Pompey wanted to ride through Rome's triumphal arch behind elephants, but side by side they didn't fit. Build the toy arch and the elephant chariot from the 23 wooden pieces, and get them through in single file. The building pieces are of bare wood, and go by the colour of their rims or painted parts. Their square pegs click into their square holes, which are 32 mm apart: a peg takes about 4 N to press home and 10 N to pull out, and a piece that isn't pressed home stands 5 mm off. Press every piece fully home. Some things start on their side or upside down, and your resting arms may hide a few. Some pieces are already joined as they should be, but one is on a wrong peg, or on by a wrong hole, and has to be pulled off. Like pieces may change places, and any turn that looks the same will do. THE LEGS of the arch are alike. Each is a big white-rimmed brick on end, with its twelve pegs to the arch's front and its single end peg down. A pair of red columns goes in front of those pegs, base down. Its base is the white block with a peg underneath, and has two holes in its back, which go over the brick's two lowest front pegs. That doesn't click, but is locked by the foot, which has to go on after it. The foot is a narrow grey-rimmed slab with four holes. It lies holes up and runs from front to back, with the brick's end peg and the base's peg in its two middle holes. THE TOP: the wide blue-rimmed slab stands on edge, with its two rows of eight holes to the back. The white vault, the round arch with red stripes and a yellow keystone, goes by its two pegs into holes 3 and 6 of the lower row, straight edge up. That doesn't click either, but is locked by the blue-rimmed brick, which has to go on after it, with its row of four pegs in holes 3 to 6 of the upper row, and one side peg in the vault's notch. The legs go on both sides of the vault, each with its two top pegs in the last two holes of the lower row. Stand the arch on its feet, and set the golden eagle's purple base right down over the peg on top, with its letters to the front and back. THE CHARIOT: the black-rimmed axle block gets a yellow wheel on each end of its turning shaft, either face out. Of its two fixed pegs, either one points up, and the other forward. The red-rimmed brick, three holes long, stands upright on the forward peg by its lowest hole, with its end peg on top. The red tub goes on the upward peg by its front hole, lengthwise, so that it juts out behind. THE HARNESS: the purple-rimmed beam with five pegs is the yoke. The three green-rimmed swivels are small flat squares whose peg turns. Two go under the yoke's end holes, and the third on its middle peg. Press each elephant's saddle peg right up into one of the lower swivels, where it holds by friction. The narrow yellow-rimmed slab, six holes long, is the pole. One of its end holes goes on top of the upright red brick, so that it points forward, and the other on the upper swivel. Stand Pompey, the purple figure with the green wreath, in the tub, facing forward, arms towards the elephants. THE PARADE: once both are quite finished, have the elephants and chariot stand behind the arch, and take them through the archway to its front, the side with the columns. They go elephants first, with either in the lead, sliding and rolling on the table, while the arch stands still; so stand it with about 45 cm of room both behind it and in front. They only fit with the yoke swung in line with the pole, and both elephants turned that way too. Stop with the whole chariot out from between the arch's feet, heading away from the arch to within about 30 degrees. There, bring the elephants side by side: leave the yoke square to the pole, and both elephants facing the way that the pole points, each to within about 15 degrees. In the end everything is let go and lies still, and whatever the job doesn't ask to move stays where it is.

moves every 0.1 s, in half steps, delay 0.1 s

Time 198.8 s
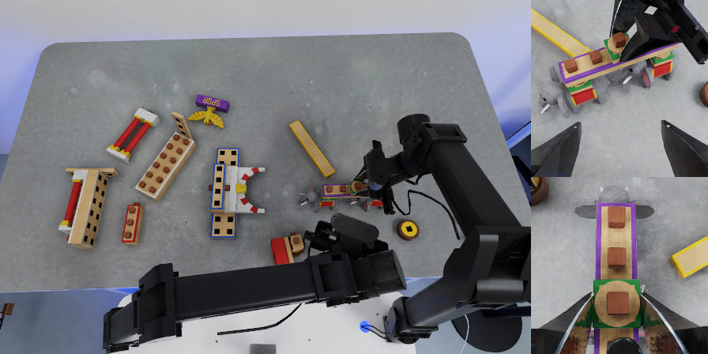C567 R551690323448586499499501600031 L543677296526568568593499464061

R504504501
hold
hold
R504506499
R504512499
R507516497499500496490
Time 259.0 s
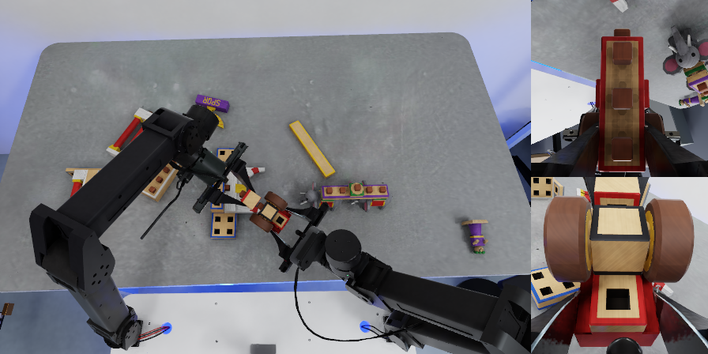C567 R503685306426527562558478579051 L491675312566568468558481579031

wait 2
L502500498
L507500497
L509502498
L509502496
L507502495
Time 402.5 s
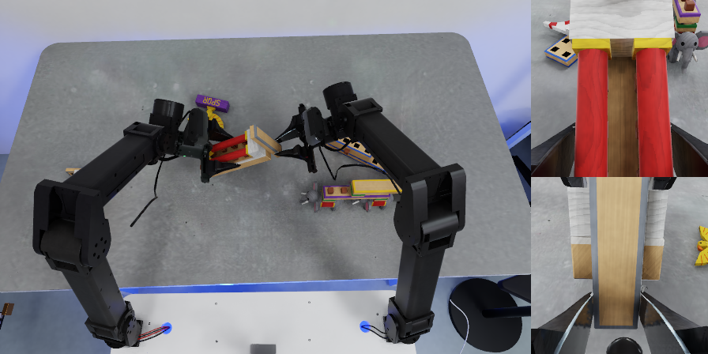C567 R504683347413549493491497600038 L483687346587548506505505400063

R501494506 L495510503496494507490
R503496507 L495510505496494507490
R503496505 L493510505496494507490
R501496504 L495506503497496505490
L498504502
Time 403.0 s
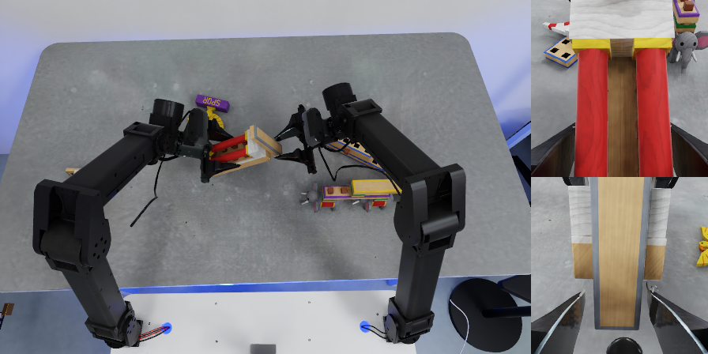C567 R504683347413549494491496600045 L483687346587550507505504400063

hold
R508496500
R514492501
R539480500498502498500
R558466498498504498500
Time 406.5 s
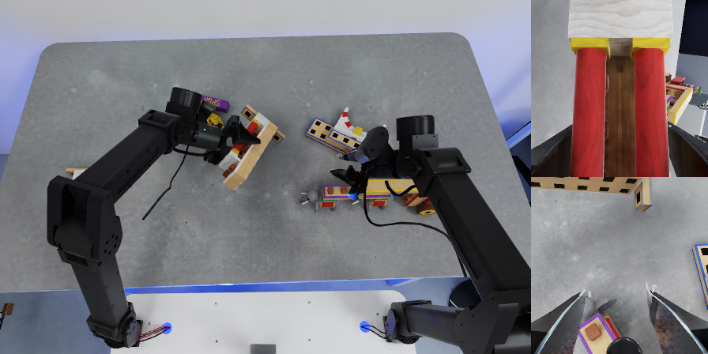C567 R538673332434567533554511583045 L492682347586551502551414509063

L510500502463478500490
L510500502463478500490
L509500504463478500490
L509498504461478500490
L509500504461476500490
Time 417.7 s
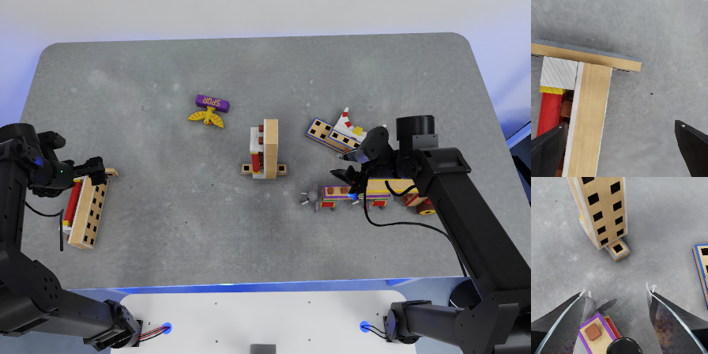C567 R538673332434567533554511584045 L393689330511595530598485512082

L471498482501514516500
L478502487501510513500
L482506490501510513500
L479506491499508512500
L481502494502508511500
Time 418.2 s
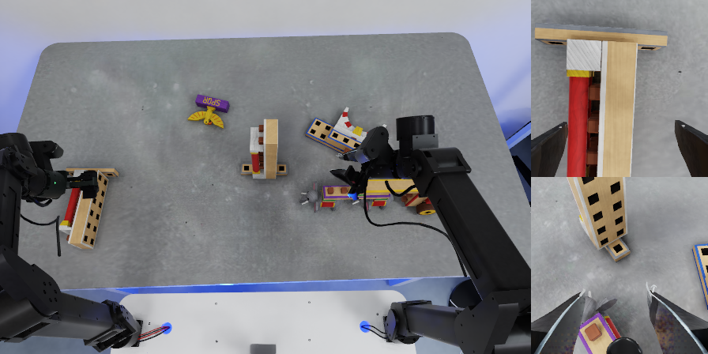C567 R538673332434567533554511584045 L388691325505596526600494502082

L482502496502506509500
L483504494502506509500
L484502497502506511500
L482502496502506511500
L488496499503504507500
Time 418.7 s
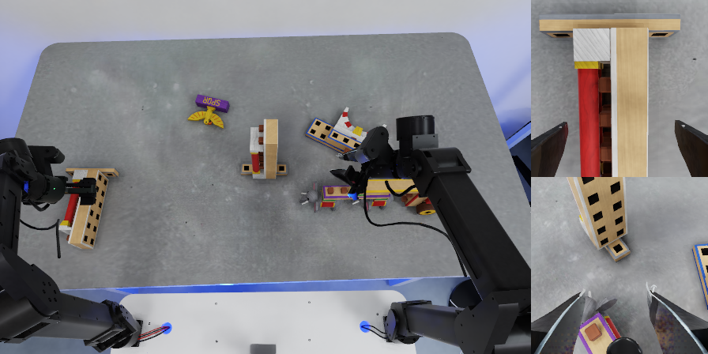C567 R538673332434567533554511584045 L385694323502597525600499497082

L491494502
L493492503
L495492503
L495492503
L495492505
L495494503
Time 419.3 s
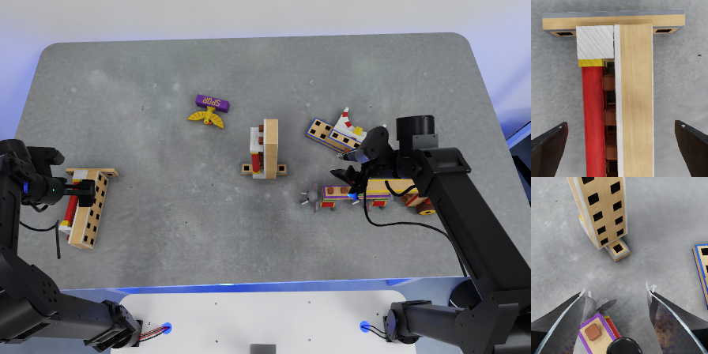C567 R538673332434567533554511584045 L384694322501597525600500496082

L495496503
L498496502
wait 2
L499508504
L499516506
L498528508500498498500
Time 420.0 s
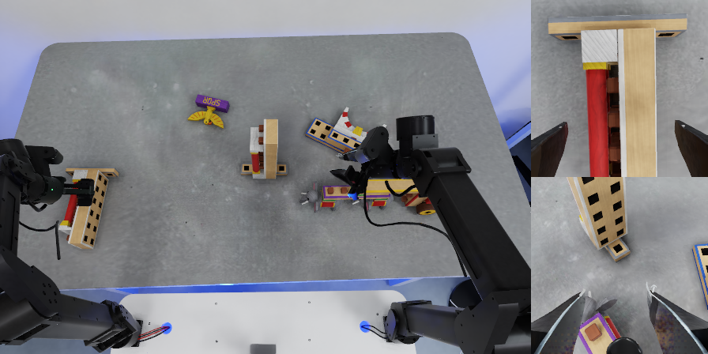C567 R538673332434567533554511584045 L384693323500596527600501496082

L503536507
L503534507
L503524505
L503520505
L503520505
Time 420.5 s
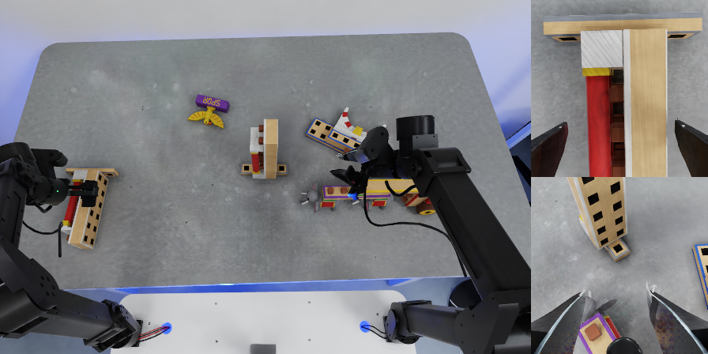C567 R538673332434567533554511584045 L383699324500596527600502496082

L503522505
L503522503
L505522503
L505518503
L504512501
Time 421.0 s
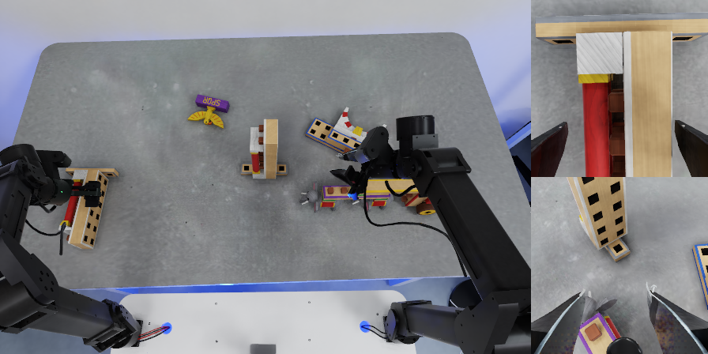C567 R538673332434567533554511584045 L383702326500596527600501496082

L502508498
L503508497
L505508497
L505508497
L502504498
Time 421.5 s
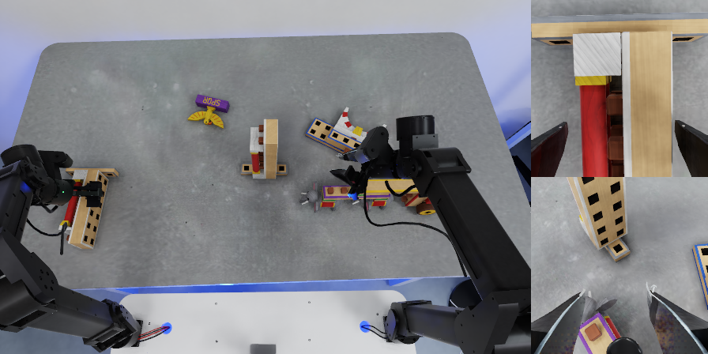C567 R538673332434567533554511584045 L383703326500596527600501496082

hold
hold
hold
R500482492500500500534 L500500500500498500460
R501466484500500500534 L500500500500498500460
R498446471505498497521 L500500500500500500460
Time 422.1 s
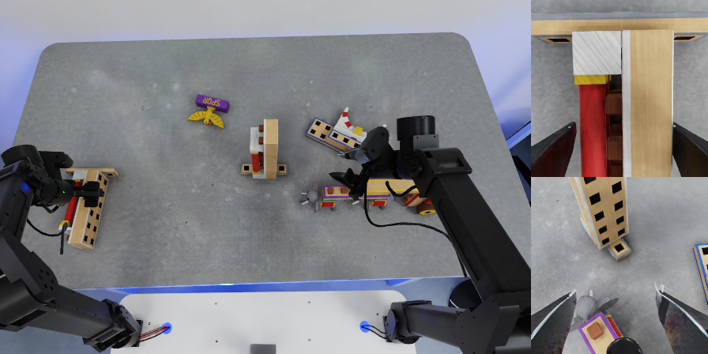C567 R538672331434568533554512583067 L383704326500596527600501497065

R496436462508496493500 L500500500500500500460
R498442463508496491500 L500500500500500500460
R490470478515490485500 L500490500500500500460
R484494490523486478500 L500480500
R481506502527486477500 L516458510
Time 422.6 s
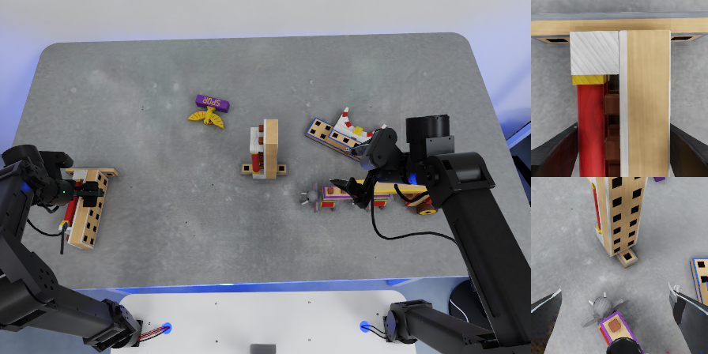C567 R536660324436568536550501587079 L384704325501597526600500497061

R484508509529488480500 L530438523502504500490
R487508512524490483500 L534430532506506501490
R485506511524490485500 L544444534506506501490
R485508511523490487500 L556458533504506501490
R485508511523492487500 L564462536504506501490
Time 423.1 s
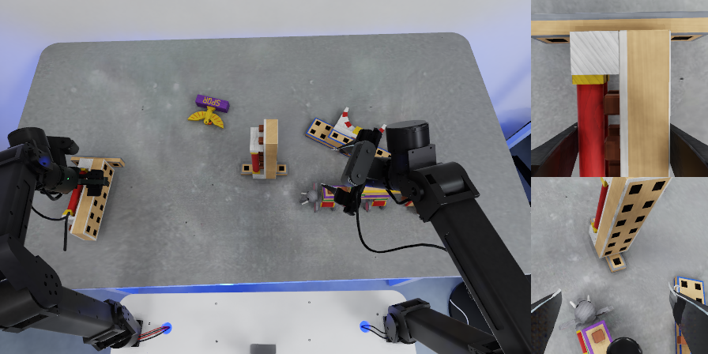C567 R531662325441569542539478590079 L391694330501597525600500493061

R490504510519494490500 L546466532506504501490
R487502512519494490500 L545468530506504501490
R485504511521494488500 L553470528506504501490
R483506511523492487500 L567466531506506501490
R488502510519494490500 L554470526506504499490
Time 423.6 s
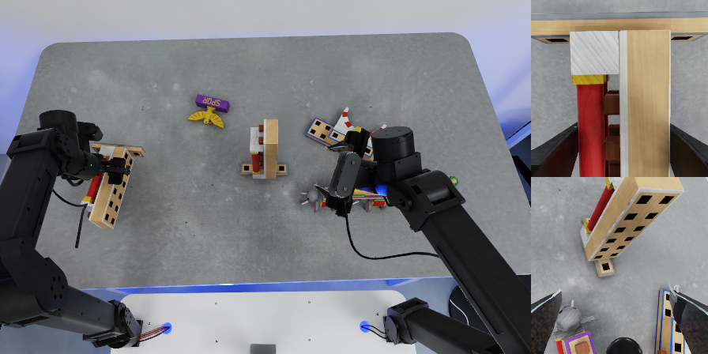C567 R528664326444567548530462588079 L405690336502597525599501487061

R488500510519496490500 L551472521506504499490
R483502511521494490500 L557472520506504501490
R479502510525494489500 L571468523506506499490
R486500509520496492500 L555470520506504499490
R485498511520496492500 L552472513506502499490
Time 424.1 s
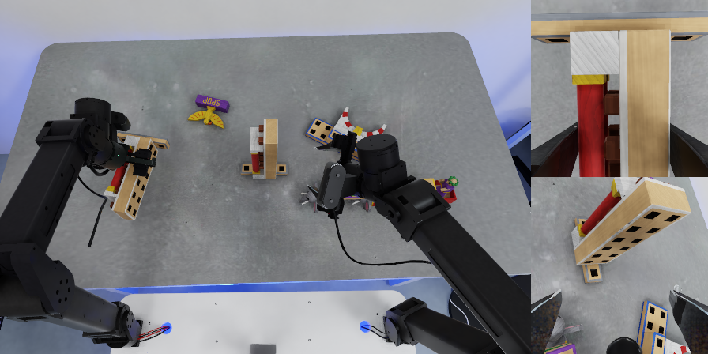C567 R523666327446564554521448583079 L420685339504596526598501481061

R481498510522496490500 L557470510506504499490
R478498510525494489500 L571466513508506500490
R483496511520496492500 L557470512509504498490
R483494511522498492500 L554472507507502497490
R478496510524496493500 L558470504507504497490
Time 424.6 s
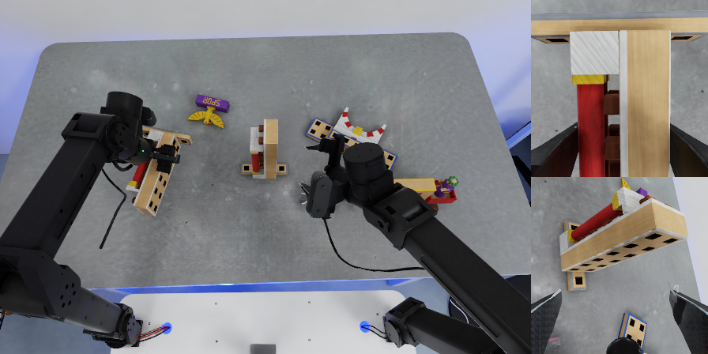C567 R519666328447559561513435575079 L434682340506596528597501477061

R474496509524496491500 L573466505509506498490
R479492510520498494500 L558472504507504497490
R480492508522498494500 L553472499507502497490
R474492507524498493500 L556468496509502498490
R470490506526498491500 L571464493509504498490
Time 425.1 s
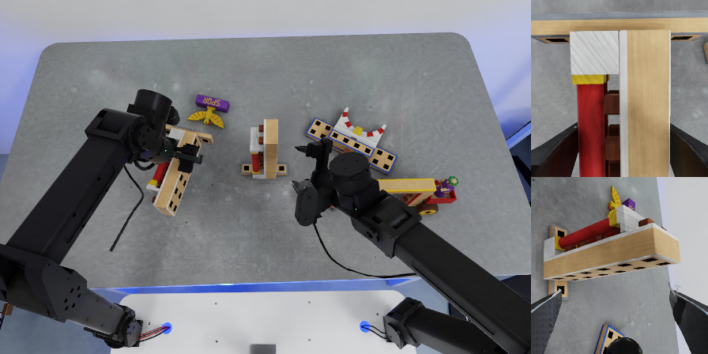C567 R513666329447552567506423564079 L448678339508595529596500472061

R478490508522500494500 L558468496509504496490
R470486506528498494500 L524478503507500497490
R454484503536498493500 L500484510506498499490
R440480495542498493500 L496486511506498499490
R438474495546500494500 L500484510506498499490
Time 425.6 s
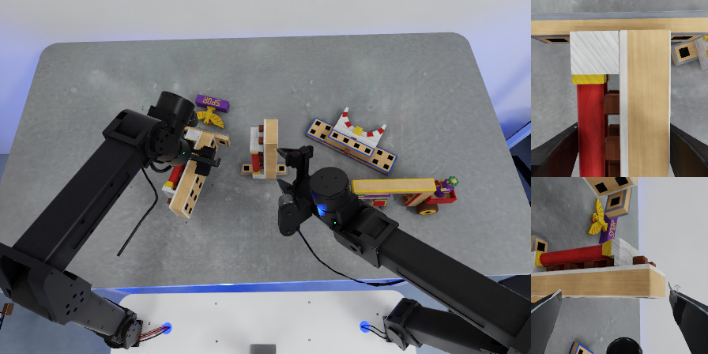C567 R504665328447540574497411546079 L457676336510595529595499469061

R437470489546502497500 L500484510506498499490
R436470482545504499500 L500484510506498499490
R457474489531506500500 L500488508
R461478481528508502500 L501492506
R455482472530510504500 L501494504
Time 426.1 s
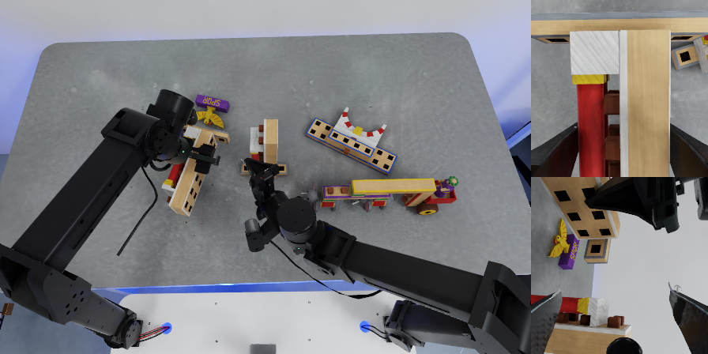C567 R489662324446519582493402518079 L457675337510595531595500470061

R450484465530508504500 L500496502
R459494463525510505500
R460500459523512507500
R460506457521510507500
R463522472515510507500
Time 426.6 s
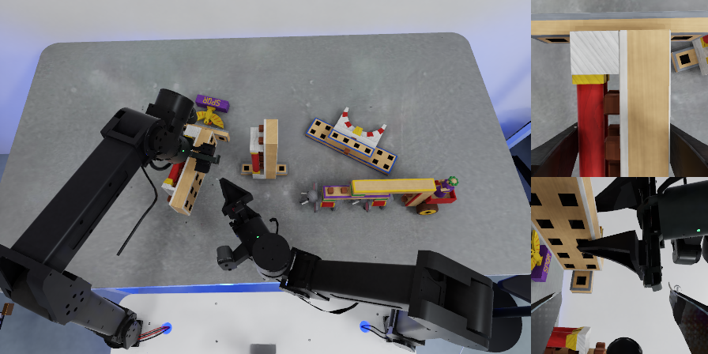C567 R476663314449503586493400499079 L457674338510594532595500470061

R465532484510510508500
R467538491507508508500
R479524493505506507500
R482514506503504507500
R484514517501504506500
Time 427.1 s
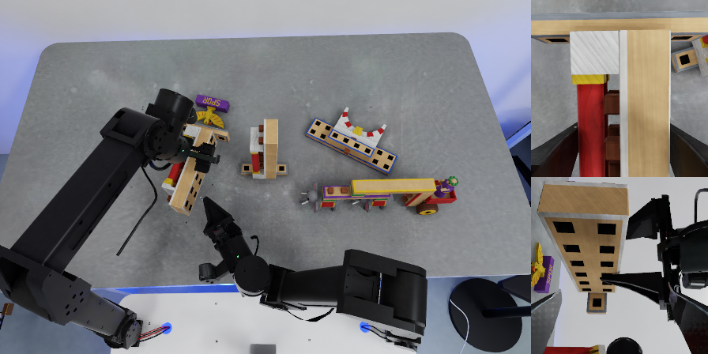C567 R468671310451496587495400492079 L457674338510594532595500470061

R484518519
R486516516
R487510512
R490508510
R492508509
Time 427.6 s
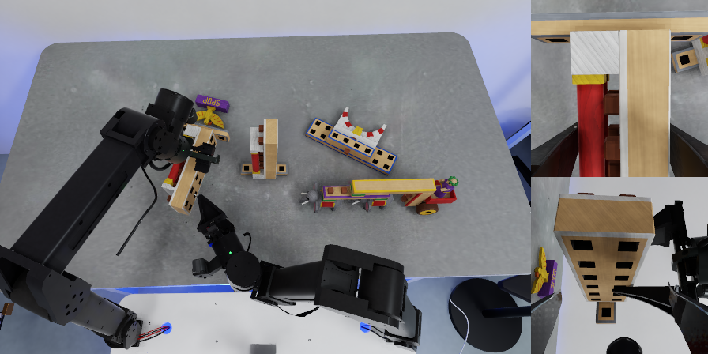C567 R464675313452495588495400492079 L457674338510594532595500470061

R492508509
R492508509
R494506509
R497502505
hold
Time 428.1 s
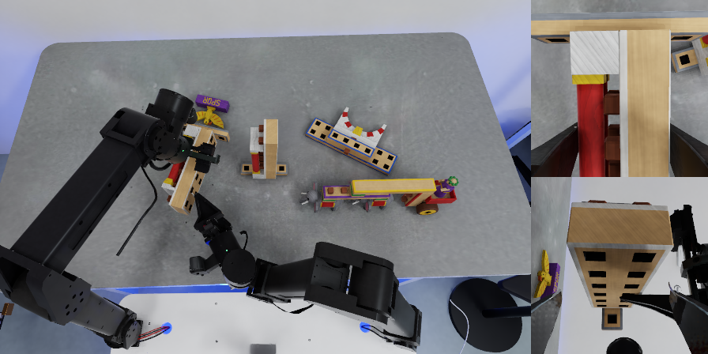C567 R463678315452495588495400492079 L457674338510594532595500470061

hold
hold
hold
hold
hold
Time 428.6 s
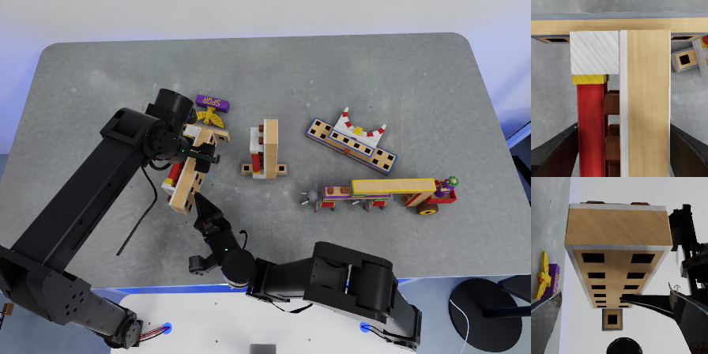C567 R462677315452495588497400492079 L457674338510594532595500470061

R494498517
R487496534498502498500
R480498545
R477502542
R482504525
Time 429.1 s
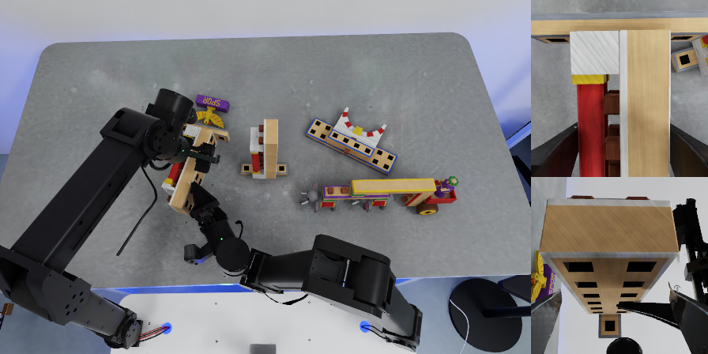C567 R460676321454495589497400493079 L457674338510594532595500470061

R487504522
R487502522
R485502521
R490504516
R490504510
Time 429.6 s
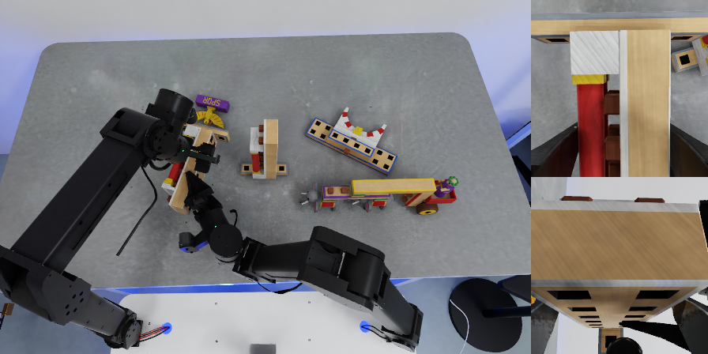C567 R457676327454495588497400493079 L457674338510594532595500470061

R490504510
R491502512
R491502514
R491502512
R494504507
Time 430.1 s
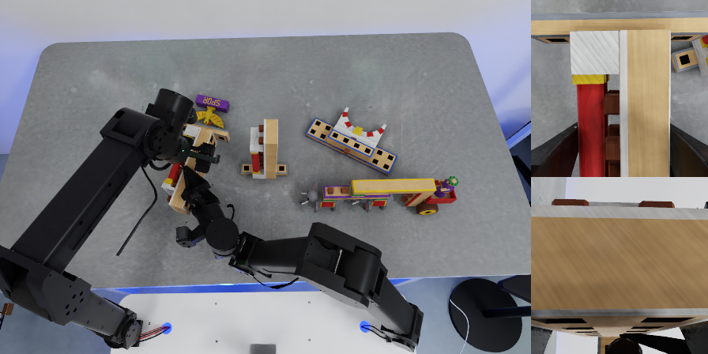C567 R455676330454495588497400493079 L457674338510594532595500470061

R497506503
R498504502
R496504499
hold
R498504500
hold
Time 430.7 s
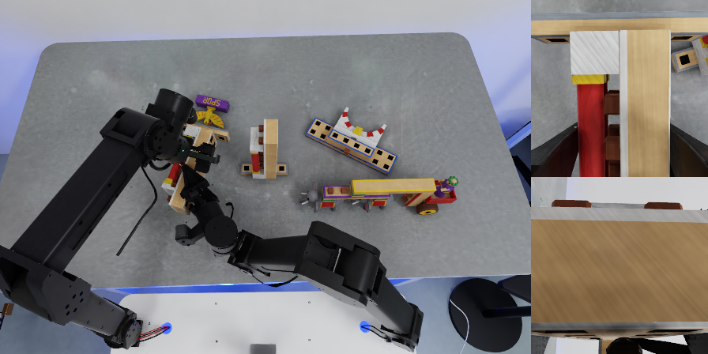C567 R455676331453496588496400493079 L457674338510594532595500470061

hold
R500500500500500500460
R500500500500500500460
R500500500500500500460
R500498500500500500460
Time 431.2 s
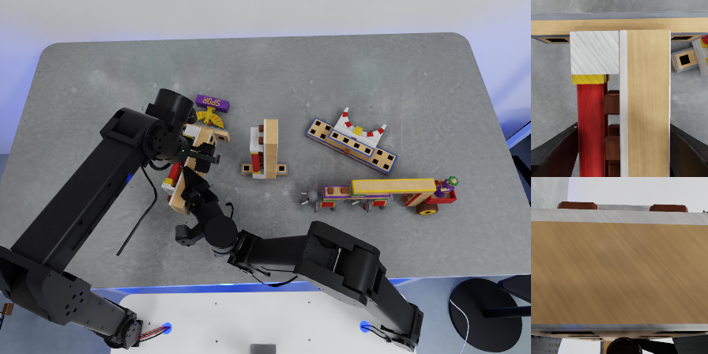C567 R455677331453496588496400494063 L457674338510594532595500470061

R500498500500500500460
R500500500500500500460
hold
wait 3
L502500500500500500515
L500500500500500500515
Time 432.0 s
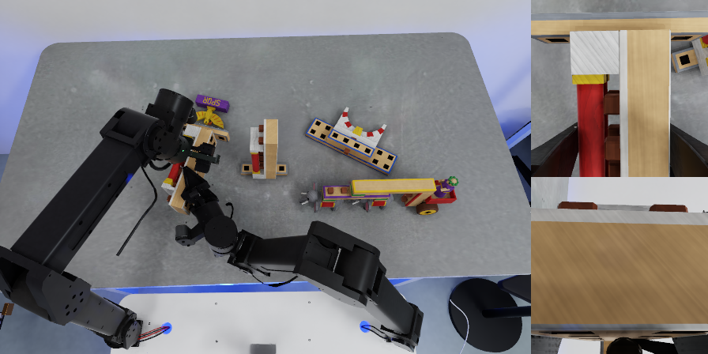C567 R455677331453496588496400494063 L457674338510594532595500470061

L500500500500500500513
R500486500503500505490 L500504498
R500480500505500507490 L500504498
R500482500503500507490 L498504498
R500488500 L498506498
